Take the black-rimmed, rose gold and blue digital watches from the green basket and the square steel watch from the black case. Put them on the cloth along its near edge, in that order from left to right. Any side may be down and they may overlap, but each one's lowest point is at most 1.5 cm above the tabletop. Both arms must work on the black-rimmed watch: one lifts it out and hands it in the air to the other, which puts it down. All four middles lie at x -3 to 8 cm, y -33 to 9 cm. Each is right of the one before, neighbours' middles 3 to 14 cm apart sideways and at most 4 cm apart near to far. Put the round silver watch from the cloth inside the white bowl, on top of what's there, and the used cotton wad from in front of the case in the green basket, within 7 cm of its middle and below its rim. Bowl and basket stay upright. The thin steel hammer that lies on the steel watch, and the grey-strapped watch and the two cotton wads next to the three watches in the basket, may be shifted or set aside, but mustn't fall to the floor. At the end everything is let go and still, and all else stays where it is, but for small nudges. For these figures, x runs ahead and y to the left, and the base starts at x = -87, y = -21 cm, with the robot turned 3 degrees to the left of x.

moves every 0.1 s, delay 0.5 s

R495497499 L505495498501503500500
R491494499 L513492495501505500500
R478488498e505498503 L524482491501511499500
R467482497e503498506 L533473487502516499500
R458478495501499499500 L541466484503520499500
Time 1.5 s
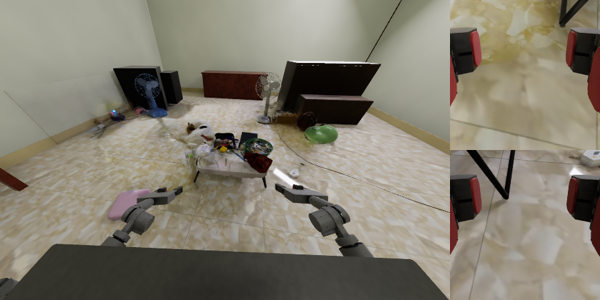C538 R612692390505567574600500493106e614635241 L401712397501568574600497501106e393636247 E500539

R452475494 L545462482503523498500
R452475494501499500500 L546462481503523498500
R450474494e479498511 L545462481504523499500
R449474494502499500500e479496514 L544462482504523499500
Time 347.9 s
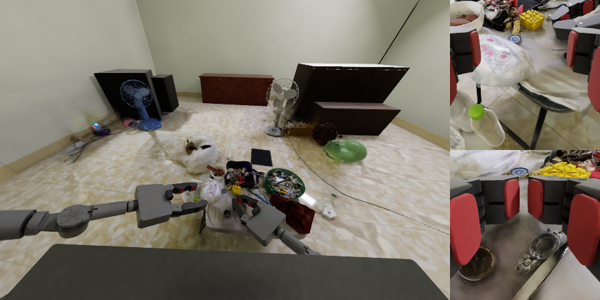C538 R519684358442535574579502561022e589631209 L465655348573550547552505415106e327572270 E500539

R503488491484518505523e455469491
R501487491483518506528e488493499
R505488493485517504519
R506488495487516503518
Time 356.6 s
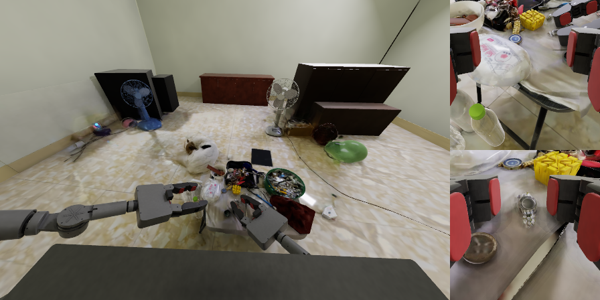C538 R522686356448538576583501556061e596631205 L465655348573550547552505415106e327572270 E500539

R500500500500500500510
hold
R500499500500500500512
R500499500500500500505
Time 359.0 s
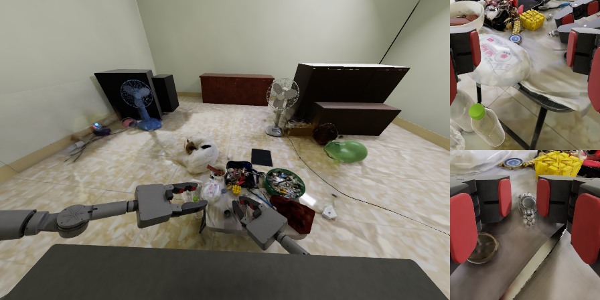C538 R522686355448538576583501556052e596631205 L465655348573550547552505415106e327572270 E500539

R500500500500500500506
R500500500500500500511
hold
R500499500500500500511
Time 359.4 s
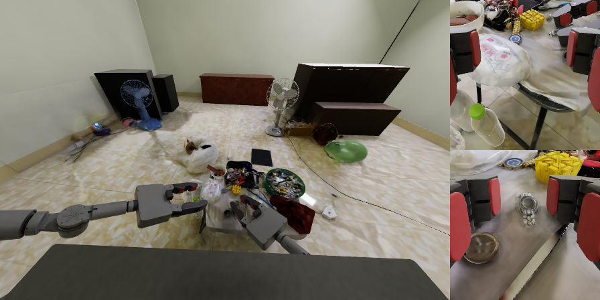C538 R522686355448538576583501556058e596631205 L465655348573550547552505415106e327572270 E500539

hold
hold
R500500500500500500512
hold
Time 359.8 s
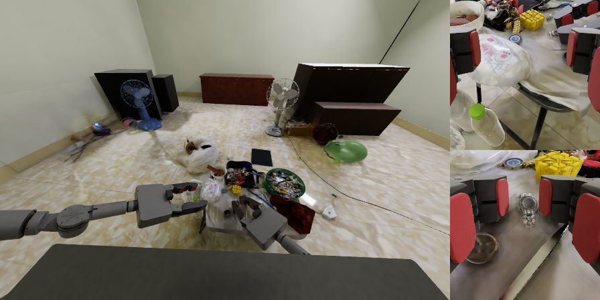C538 R521686355448538576583501556053e596631205 L465655348573550547552505415106e327572270 E500539

hold
R500499500500500500518
hold
hold
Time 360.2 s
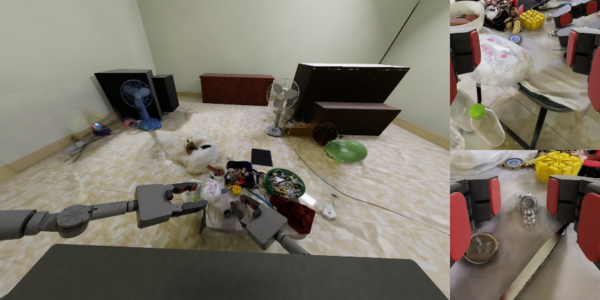C538 R521686355448538576583501556063e596631205 L465655348573550547552505415106e327572270 E500539

R500500500500500500515
hold
R500499500500500500508
R500500500500500500507
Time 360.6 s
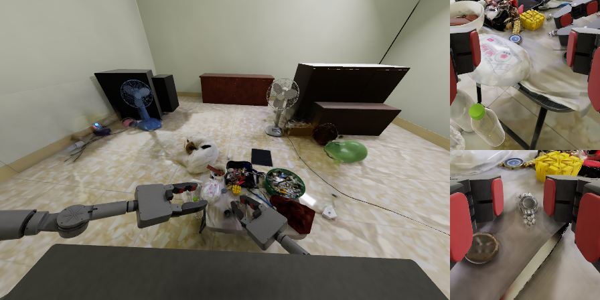C538 R521686355448538576583501556052e596631205 L465655348573550547552505415106e327572270 E500539

hold
R500500500500500500512
hold
hold
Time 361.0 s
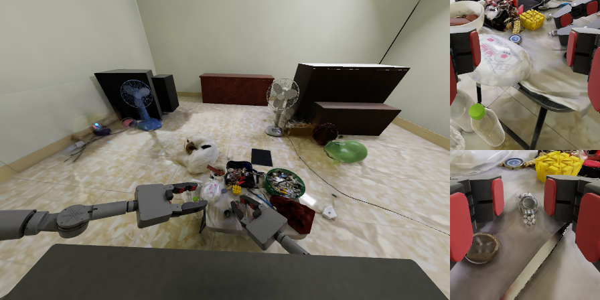C538 R521686355448538576583501556060e596631205 L465655348573550547552505415106e327572270 E500539

R500499500500500500514
R501500501500500500491
R501501503500500500495
R501501503500500500506
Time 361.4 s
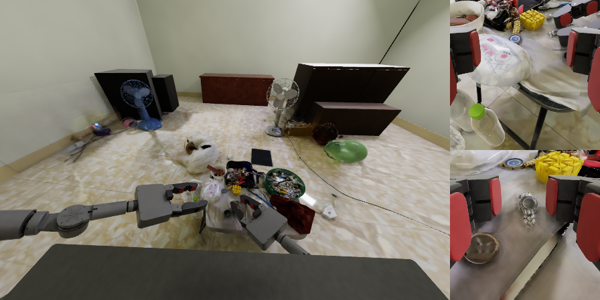C538 R521686355448538576583501556051e596631205 L465655348573550547552505415106e327572270 E500539

R501502502500500500487
R500502500500500500462
R500500500500500500467
R499500500
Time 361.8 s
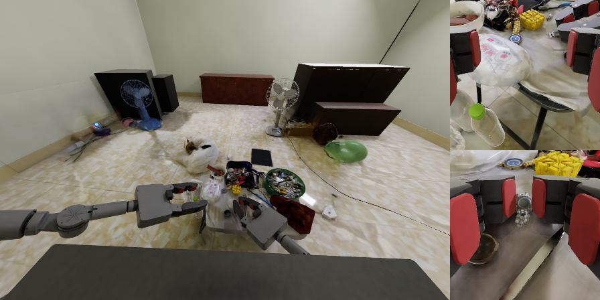C538 R522686356448538576583501556043e596631206 L465655348573550547552505415106e327572270 E500539

R500501500
hold
R500501500
hold
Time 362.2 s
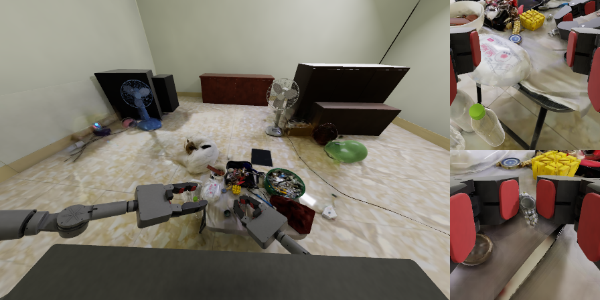C538 R522687357448538576583501556008e596631206 L465655348573550547552505415106e327572270 E500539

hold
hold
hold
hold
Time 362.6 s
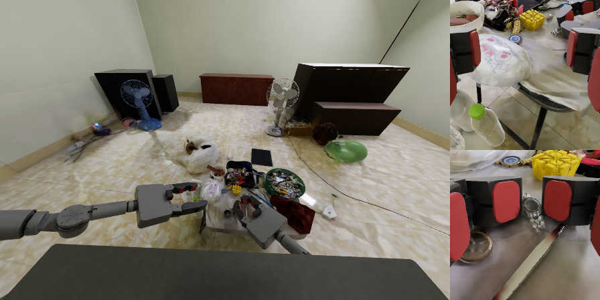C538 R522687357448538576583501556002e596631206 L465655348573550547552505415106e327572270 E500539

hold
R500496500
R500492500
R499488500
R498484500
R499483501
R499484501
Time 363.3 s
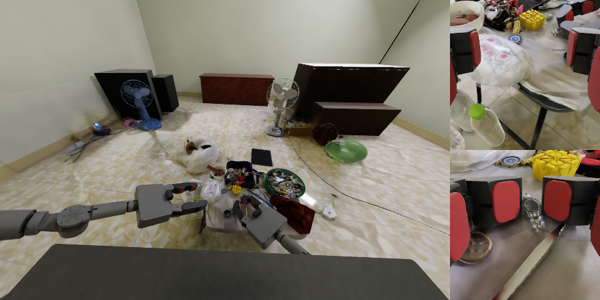C538 R522687357448538576583501556002e596631206 L465655348573550547552505415106e327572270 E500539

R499491501
R500497500
hold
hold
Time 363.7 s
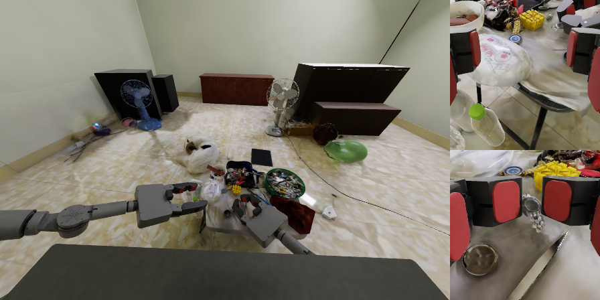C538 R521682357447538576582501557002e595631206 L465655348573550547552505415106e327572270 E500539

hold
hold
R499495501
R498491502
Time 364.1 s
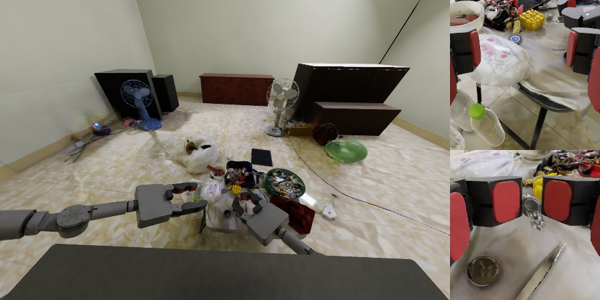C538 R521678357447538576582500557002e593631206 L465655348573550547552505415106e327572270 E500539

R496481505
R494472508
R488472517499500500498
R483472525498500500498
R479480534495500498498
R476489539493501497498
R475494540493501498498
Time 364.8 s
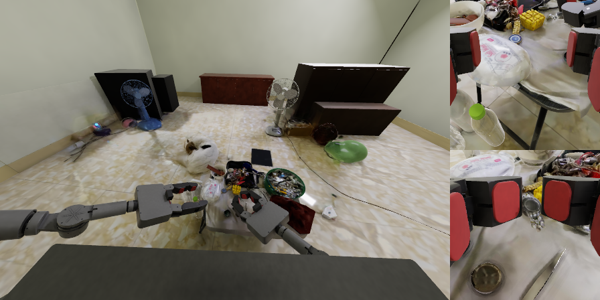C538 R520673358447538576582501557002e589631207 L465655348573550547552505415106e327572270 E500539

R473497540493500498498e483494559
R474496540494500498498e491492559
R476496542494500497498
R475498540493500498498
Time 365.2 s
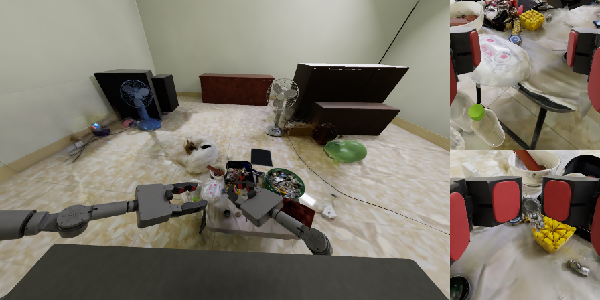C538 R513664370448543574582503556002e577630221 L465655348573550547552505415106e327572270 E500539

R473494541493501498498
R477498537494501498498e499475555
R482501532495500498498e507476550
R488508525497500498498
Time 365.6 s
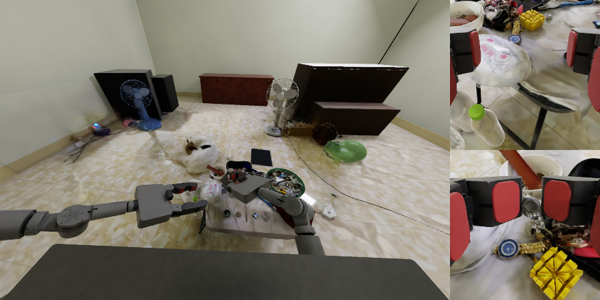C538 R503663388450552569583507555002e568627246 L465655348573550547552505415106e327572270 E500539

R491512517
R494516511
R496522506e511501508
R498517504e512502507
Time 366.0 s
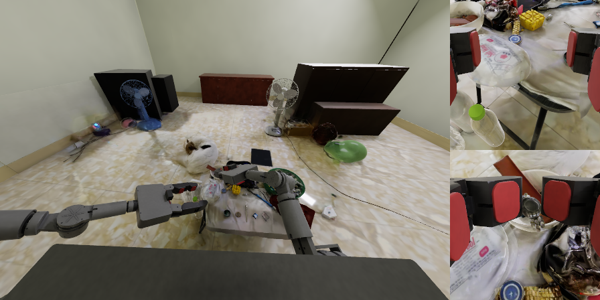C538 R492664403451560564584511554002e565617268 L465655348573550547552505415106e327572270 E500539

R500511505
R500505502500500500534
R500500501500500500534
R500499500500500500519
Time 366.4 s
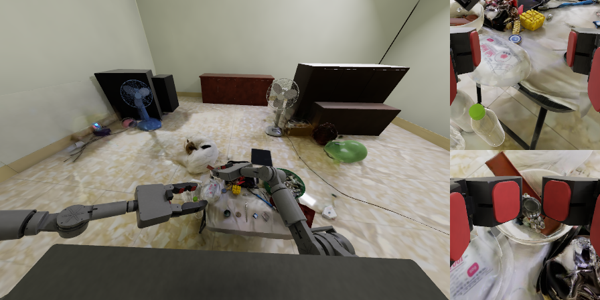C538 R489670409452562562584511554002e567612276 L465655348573550547552505415106e327572270 E500539

hold
hold
R500499500500500500511
hold
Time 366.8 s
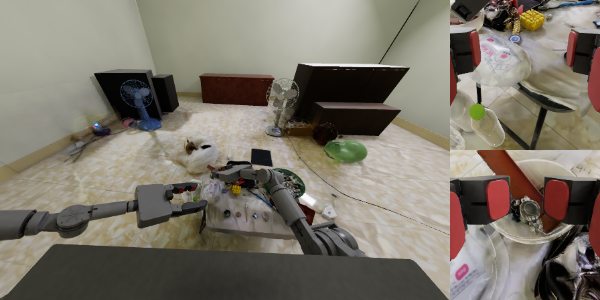C538 R489674411452562563584511553029e569613278 L465655348573550547552505415106e327572270 E500539

hold
R500500500500500500521
hold
R500500500500500500506
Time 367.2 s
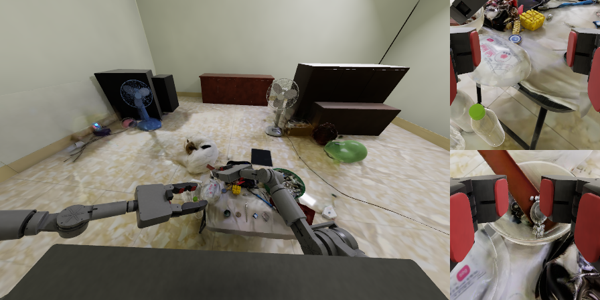C538 R489674411452561563584511553041e569613278 L465655348573550547552505415106e327572270 E500539

R500500500500500500517
hold
R500500500500500500509
R500499500500500500509
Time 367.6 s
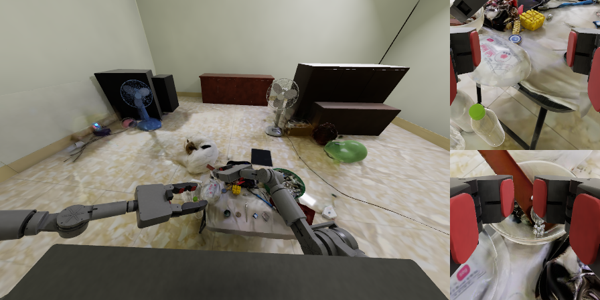C538 R489674411452562562584511553027e569613278 L465655348573550547552505415106e327572270 E500539

hold
R500500500500500500514
R500500500500500500507
hold
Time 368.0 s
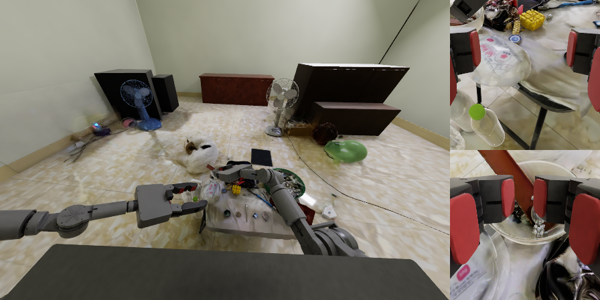C538 R489674411452562562584511553038e569613278 L465655348573550547552505415106e327572270 E500539

R500499500500500500516
R500500500500500500507
hold
R500499500500500500516
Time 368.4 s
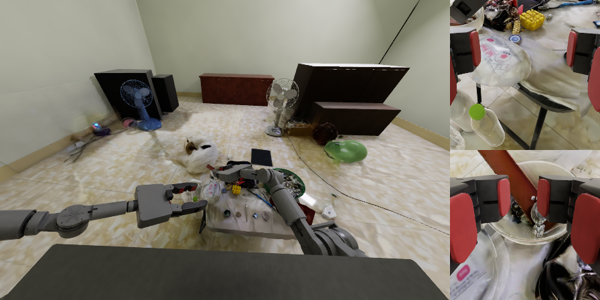C538 R489674411452562563584511553030e569613278 L465655348573550547552505415106e327572270 E500539

hold
hold
R500500500500500500518
hold
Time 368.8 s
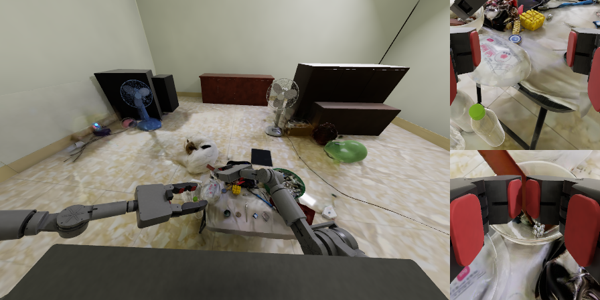C538 R489674411452562563584511553029e569613278 L465655348573550547552505415106e327572270 E500539

hold
R500500500500500500519
hold
hold
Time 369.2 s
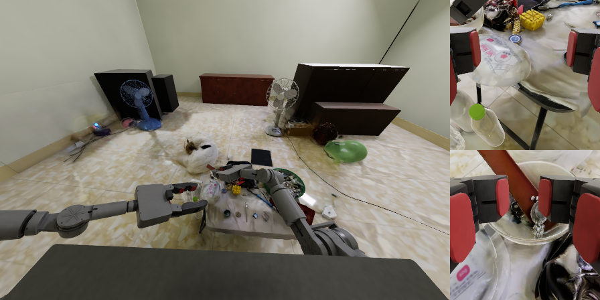C538 R489674411452562563584511553041e569613278 L465655348573550547552505415106e327572270 E500539

R500499500500500500524
hold
R500500500500500500505
R499500500500500500511
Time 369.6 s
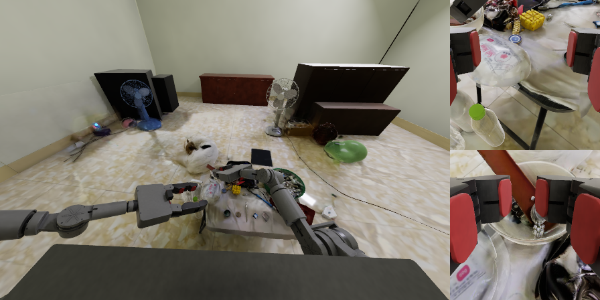C538 R489674411452561563584511553026e569613278 L465655348573550547552505415106e327572270 E500539

hold
R500500500500500500510
R500499500500500500509
hold
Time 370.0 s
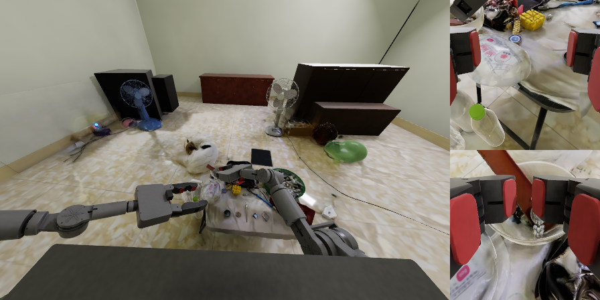C538 R489674411452561563584511553036e569613278 L465655348573550547552505415106e327572270 E500539

R500499500500500500514
hold
hold
R500498500500500500524
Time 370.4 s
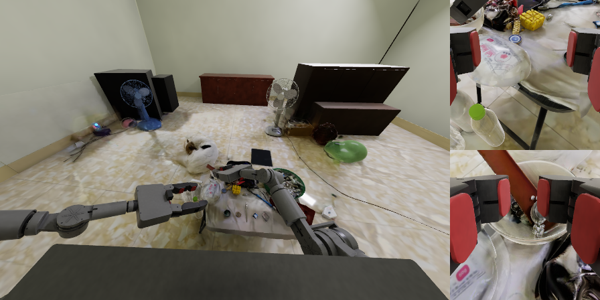C538 R489674411452562563584511553031e569613278 L465655348573550547552505415106e327572270 E500539

R500497500500500500509
R500496500500500500510
R500494500500500500517e508502504
R500489500500500500511e509501506
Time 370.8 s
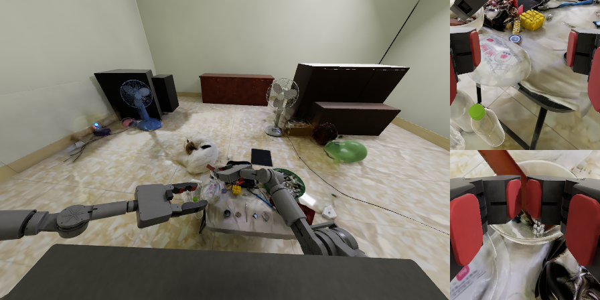C538 R489674411452562563584511553029e569613278 L465655348573550547552505415106e327572270 E500539

R501486501500500500521
R503478498500500500540
R505471493500500500540
R507475489500500500515
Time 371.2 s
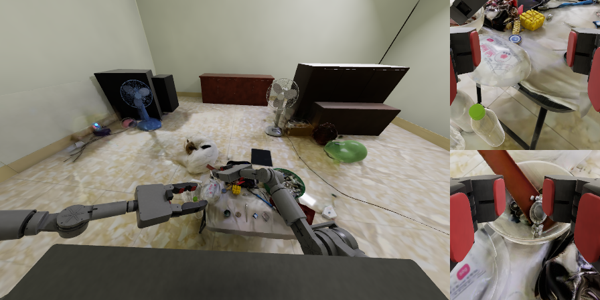C538 R489674410452562562584511553045e570613278 L465655348573550547552505415106e327572270 E500539

R509479487500500500513
R506490491e509505500
R502498497e509502503
hold
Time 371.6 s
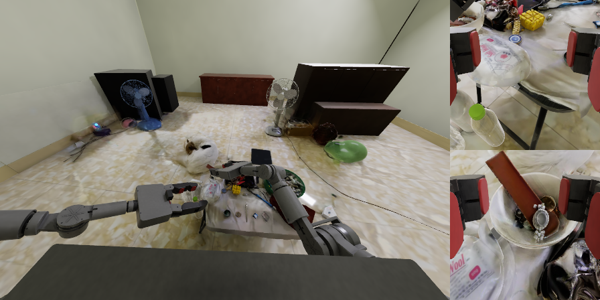C538 R489666409452562562584511554096e572613279 L465655348573550547552505415106e327572270 E500539

hold
hold
hold
R504499496
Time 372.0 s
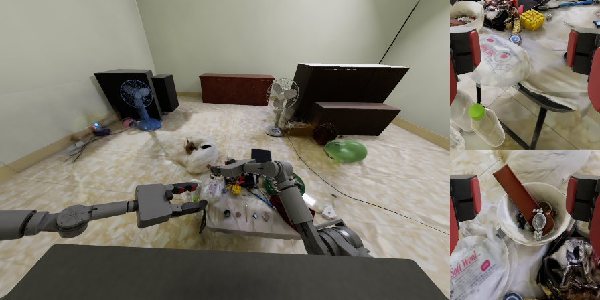C538 R492659406452561563584511553106e573615278 L465655348573550547552505415106e327572270 E500539

R507500491500501500500
R515501480499504501500
R523502470498505501500
R531504461498506501500e517525468
R535504456498507501500e518525462
R537505453498507500500
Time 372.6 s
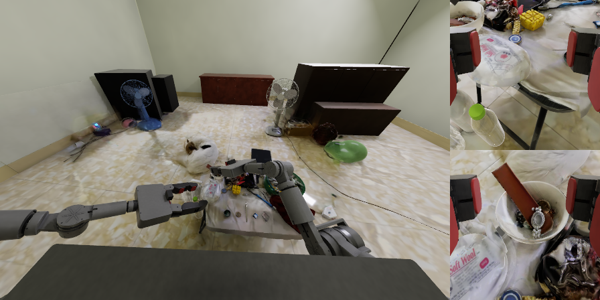C538 R493658405452561563584511553106e575616277 L465655348573550547552505415106e327572270 E500539

R537504453498507501500
R537504453498507501500
R537505453498507501500
R532503459498506501500
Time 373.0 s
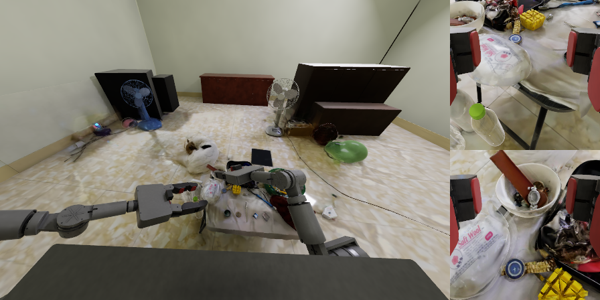C538 R503658392456561565588514546106e578624266 L465655348573550547552505415106e327572270 E500539

R526503465498505501500
R518504476498503500500
R511502486499502500500e499500483
R506500493e497499489
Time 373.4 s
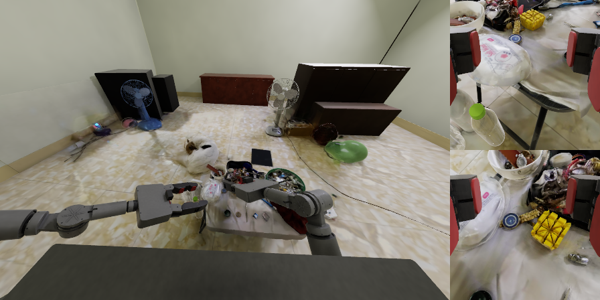C538 R516659372461562568591516537106e583632248 L465655348573550547552505415106e327572270 E500539

R502500498
hold
hold
R498502501499501501500
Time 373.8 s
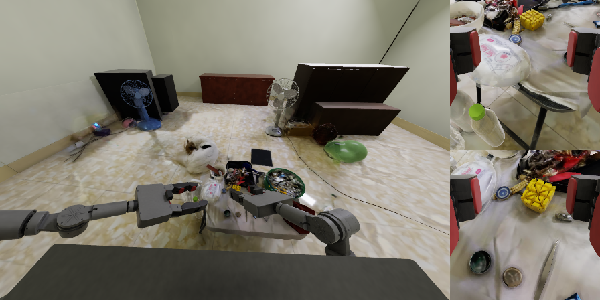C538 R526660359465564569593518531106e586634235 L465655348573550547552505415106e327572270 E500539

R496505503499502502500
R492511507498505506500
R488516510496508508500
R486519510496509509500
R485518511496508509500
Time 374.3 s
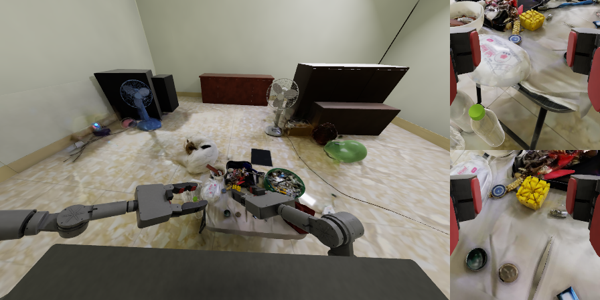C538 R527660358466564569594518530106e585634232 L465655348573550547552505415106e327572270 E500539

R490514507497506506500
R494507505499504504500
R498509503e510503503
R500511502e514504504
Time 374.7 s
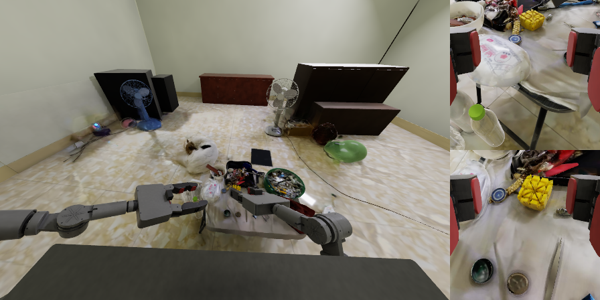C538 R524665362466563570594528520106e582634230 L465655348573550547552505415106e327572270 E500539

R501514501
R500514501
R500513500
R501511499
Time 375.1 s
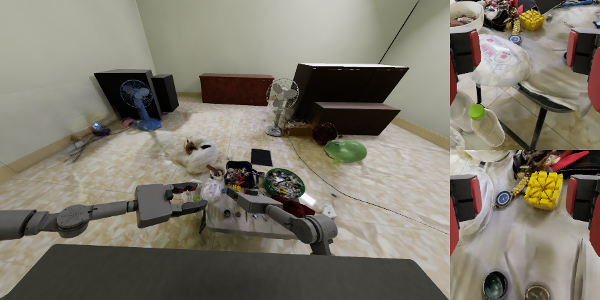C538 R520671365466562571592536512106e579633228 L465655348573550547552505415106e327572270 E500539

R501506502
R501501505
R502500507
R503499509
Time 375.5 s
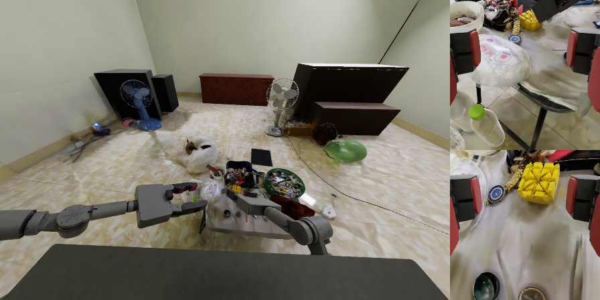C538 R521676366467562571592536512106e582634228 L465655348573550547552505415106e327572270 E500539

R503499510
R503499510
R502499508
R502499506e505501510
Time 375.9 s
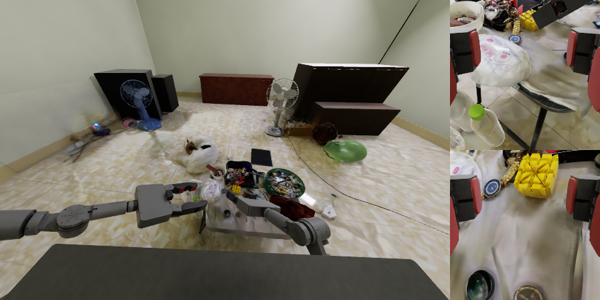C538 R520679366466563570592536512106e584634228 L465655348573550547552505415106e327572270 E500539

R501499503e505501507
hold
R499494499
R498489496499500501500
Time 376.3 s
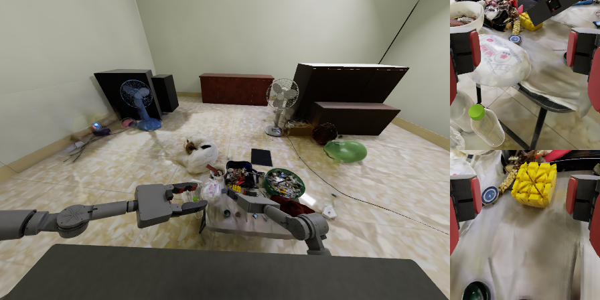C538 R521679369466562570592536512106e584634231 L465655348573550547552505415106e327572270 E500539

R497482497499500502500
R493474499500500503500
R485475503499500503500
R478477508499500503500
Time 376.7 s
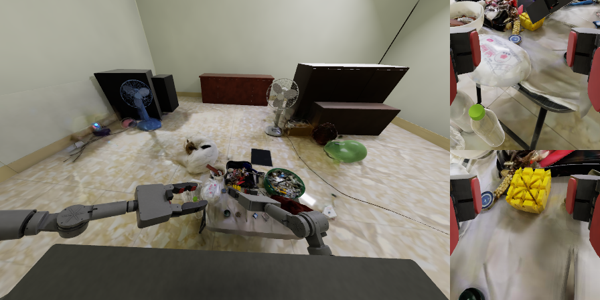C538 R523679371467563570592536512106e585634233 L465655348573550547552505415106e327572270 E500539

R470484512500500503500
R466495512
R474502509
R486507506e504500509
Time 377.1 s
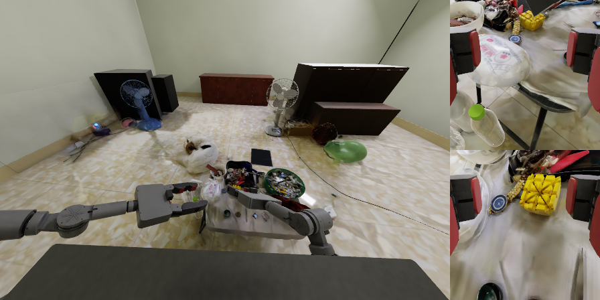C538 R520671370464562570591539512106e583634235 L465655348573550547552505415106e327572270 E500539

R493509503e512503507
R500512502
R500511501
R500510500
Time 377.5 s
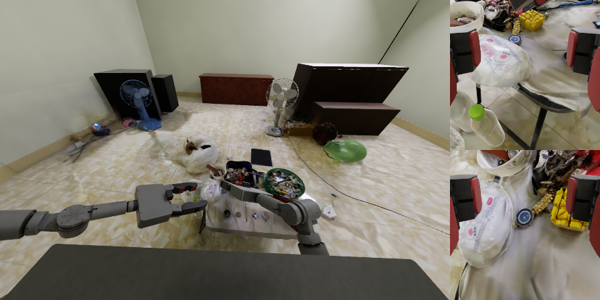C538 R509667375463561569590542511106e576631241 L465655348573550547552505415106e327572270 E500539

R502505500e511503502
R504501500e513503504
R507501500
R507500500
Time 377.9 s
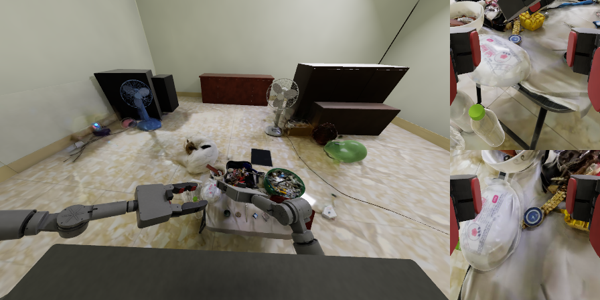C538 R505670376463561570590542512106e578632243 L465655348573550547552505415106e327572270 E500539

R508500500
R508500500
R507500500
R505500500
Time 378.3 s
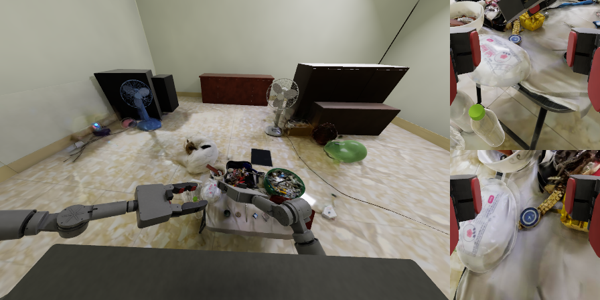C538 R506672376462561570590542512106e581633244 L465655348573550547552505415106e327572270 E500539

R502500500e507501502
Re506501502
R501494500
R500486500
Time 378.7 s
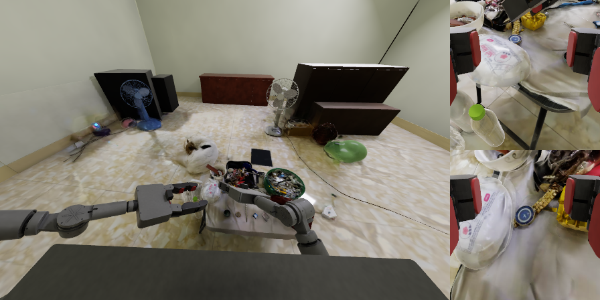C538 R509672376462561570590542512106e583633244 L465655348573550547552505415106e327572270 E500539

R505479506
R508473512
R519478526498500499500
R528487537497499497500
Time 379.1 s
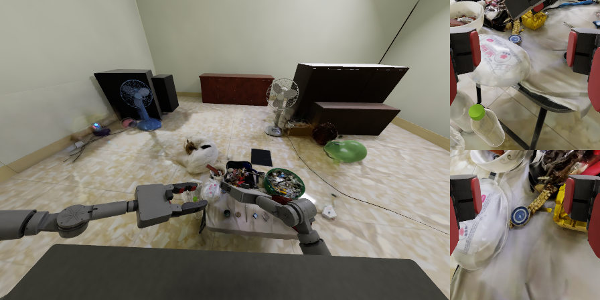C538 R510672376462561570590542511106e585633245 L465655348573550547552505415106e327572270 E500539

R531487544497499497500
R533489544496500497500e501479545
R529488541497500497500e498478539
R527490538498500497500
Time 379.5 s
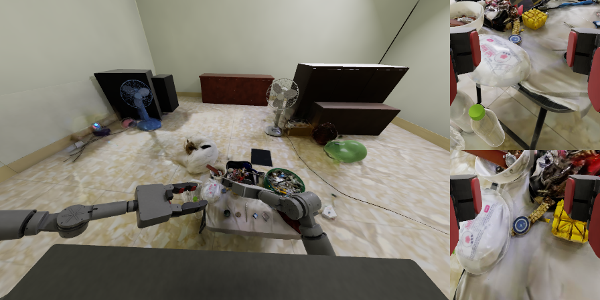C538 R513665379463562569590542511106e584632251 L465655348573550547552505415106e327572270 E500539

R518492526
R511494516499500499500
R505497507
R502498502
